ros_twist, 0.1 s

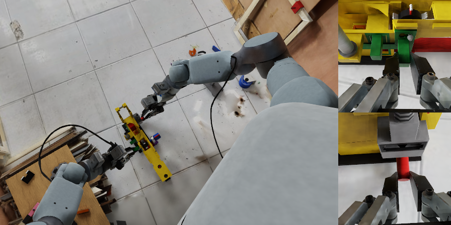R 434 -181 22, 22 61 -76, 94 -33 1, 16. L 366 -44 56, -24 -73 -65, -95 31 0, 14. Camera 124 44 1181, 19 -26 -95, -80 -60 0

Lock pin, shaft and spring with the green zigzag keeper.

right_twist: {linear: {x: -0.011, y: -0.017, z: 0.004}, angular: {x: 0.00, y: 0.00, z: -0.14}}
right_gripper: {position: 0.000}
left_twist: {linear: {x: 0.010, y: -0.006, z: 0.000}, angular: {x: 0.02, y: 0.03, z: -0.19}}
left_gripper: {position: 0.000}
